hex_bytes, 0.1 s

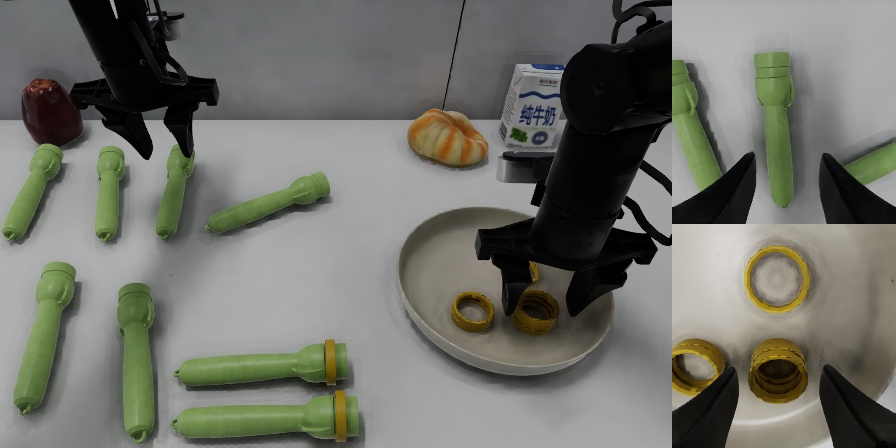R 199 392 318, 1 100 -3, 100 -1 -4, 52. L -185 345 495, 6 99 16, 100 -6 -2, 38. Camera 429, 1 68 73, 100 -1 0

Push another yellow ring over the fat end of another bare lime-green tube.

8008008008008008007C07F57F782780A7EC7FC9B3
